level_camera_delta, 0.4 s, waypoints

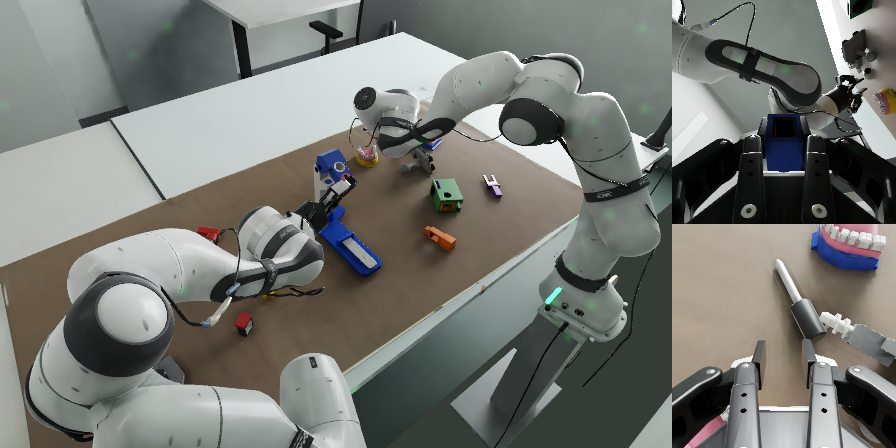R 197 814 1218, 34 77 53, 84 0 -54, 33. L 33 643 785, 65 -12 75, -26 90 36, 32. Camera 868, 0 70 71, 100 0 0

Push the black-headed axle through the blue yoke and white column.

R500500500499500499501 L497505504500500500468
